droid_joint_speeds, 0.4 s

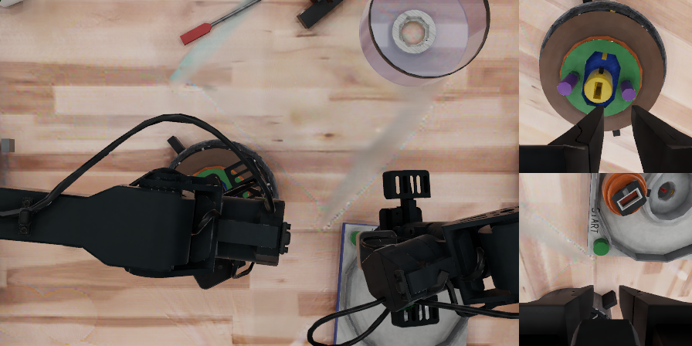R joints 16 83 60 -46 0 14, -89 -152 130, -10 32 -94, -99 -5 9, 21. L joints -7 111 104 -80 -1 57, -41 79 165, 0 -4 -100, -45 89 -3, 18. Camera 4 6 856, 0 0 -100, 1 -100 0

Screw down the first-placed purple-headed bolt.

[0.00, 0.00, 0.00, 0.00, 0.00, 0.00, 0.75, 0.03, 0.09, 0.11, 0.01, -0.01, -2.03, 0.78]
